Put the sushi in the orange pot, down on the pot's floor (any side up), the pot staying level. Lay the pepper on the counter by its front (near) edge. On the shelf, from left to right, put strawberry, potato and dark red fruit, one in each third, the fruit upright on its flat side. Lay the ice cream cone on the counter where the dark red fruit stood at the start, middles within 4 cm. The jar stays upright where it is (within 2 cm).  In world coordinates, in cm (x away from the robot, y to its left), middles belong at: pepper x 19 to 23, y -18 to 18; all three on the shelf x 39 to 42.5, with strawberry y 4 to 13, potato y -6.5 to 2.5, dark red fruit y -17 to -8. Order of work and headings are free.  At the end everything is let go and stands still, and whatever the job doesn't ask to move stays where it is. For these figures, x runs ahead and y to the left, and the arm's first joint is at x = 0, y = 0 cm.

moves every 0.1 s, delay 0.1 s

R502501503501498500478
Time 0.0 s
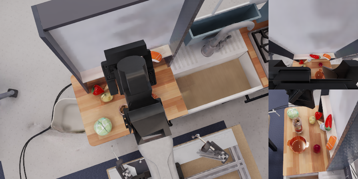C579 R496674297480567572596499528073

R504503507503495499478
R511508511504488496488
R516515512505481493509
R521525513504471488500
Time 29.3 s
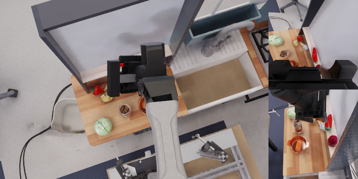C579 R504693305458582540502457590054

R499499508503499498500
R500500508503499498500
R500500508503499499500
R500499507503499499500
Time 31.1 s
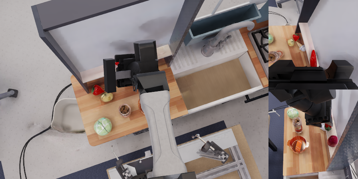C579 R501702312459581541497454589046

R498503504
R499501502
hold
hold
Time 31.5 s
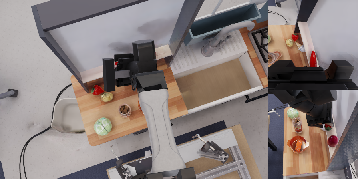C579 R500705313459581541497454589046

hold
hold
R501500500499502501460
R500500500499502501460
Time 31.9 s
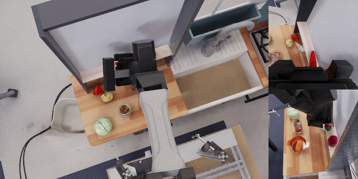C579 R500704313459581542499454589039

R500500500499501501468
R500500500500500500477
R500499500500500500478
R500499500500500500478
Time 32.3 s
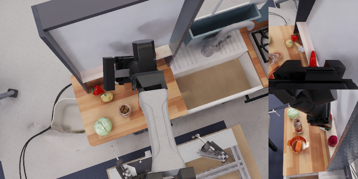C579 R500705313459581542500454589023

R505498492498500500490
R509497485497501499490
R518496477498506499490
R525496468499511498490
R537501460500521497490
R544505459501529496490
R549510456500535496490
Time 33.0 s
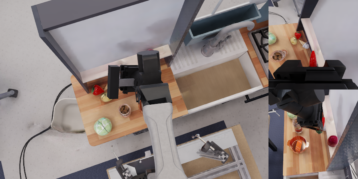C579 R507706303465583544509456589023

R552511456501539496490
R554511456501541496490
R554512456502542496490
R551516461502539496490
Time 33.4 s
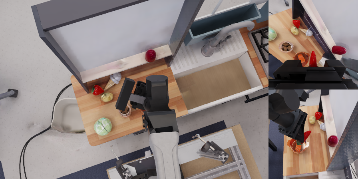C579 R521712288487585551538457582023

R548521464503536497490
R541522472503528497490
R534521479503522497490
R524514489504515498490
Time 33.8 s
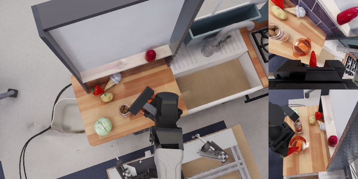C579 R534719276506586550560457567023

R517510494504510498490
R510504498504506499490
R506502499503503499490
R504498501503502499490
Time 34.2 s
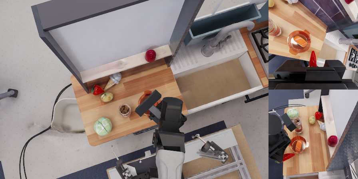C579 R539726271513587548567457560023

R504497501503501499490
R504497501503501499490
R504497501
R503497500
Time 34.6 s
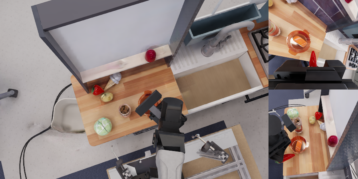C579 R539726271514586549568456559023

R503497500
R502497501
R502498501
R501499500
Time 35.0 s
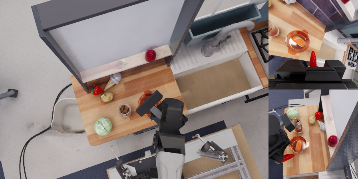C579 R540725271514585550568455558023

hold
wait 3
R499504502499501499490
R499508504499501497490
R498516505498502497490
